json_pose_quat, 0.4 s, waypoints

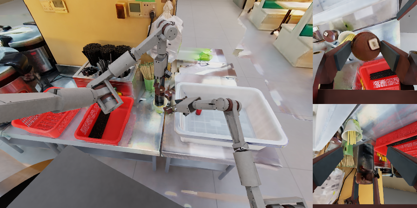R 627 194 224, 32 69 -65, -91 42 -1, 77. L 661 269 282, -1 0 -100, -100 -4 1, 54. Base. Head 26 47. Camera 107 27 804, 62 30 -73, 44 -90 1
{"right": {"position": [0.627, 0.194, 0.224], "rotation": [0.354, -0.492, 0.763, 0.224], "gripper": 0.077}, "left": {"position": [0.661, 0.269, 0.282], "rotation": [0.002, 0.720, -0.694, -0.002], "gripper": 0.054}, "base": [0.000, 0.000, 0.000], "head": [0.449, 0.819]}

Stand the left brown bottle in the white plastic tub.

{"right": {"position": [0.656, 0.257, 0.222], "rotation": [0.352, -0.492, 0.764, 0.224], "gripper": 0.078}, "left": {"position": [0.660, 0.272, 0.283], "rotation": [0.001, 0.722, -0.691, -0.002], "gripper": 0.013}}
